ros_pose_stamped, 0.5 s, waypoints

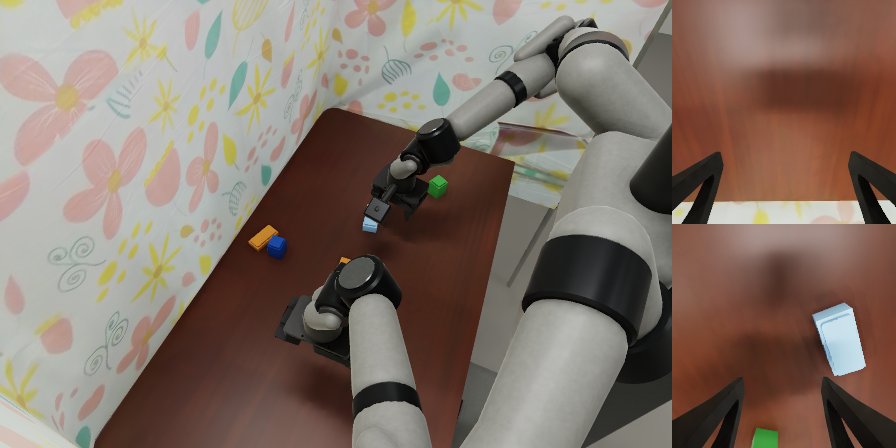R 318 -198 71, 0 0 -100, 98 -17 0, 55. L 302 189 170, -1 1 -100, -100 -2 1, 89. Camera 155 460 930, 25 -53 -81, -91 -43 0
right_pose: {position: {x: 0.3184, y: -0.1982, z: 0.0707}, orientation: {x: -0.766, y: -0.643, z: -0.001, w: 0.002}}
right_gripper: {position: 0.0553}
left_pose: {position: {x: 0.3017, y: 0.1887, z: 0.1702}, orientation: {x: -0.715, y: 0.699, z: 0.008, w: 0.000}}
left_gripper: {position: 0.0892}

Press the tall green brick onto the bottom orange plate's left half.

right_pose: {position: {x: 0.2721, y: -0.3277, z: 0.0856}, orientation: {x: -0.827, y: -0.561, z: 0.000, w: 0.005}}
right_gripper: {position: 0.0566}
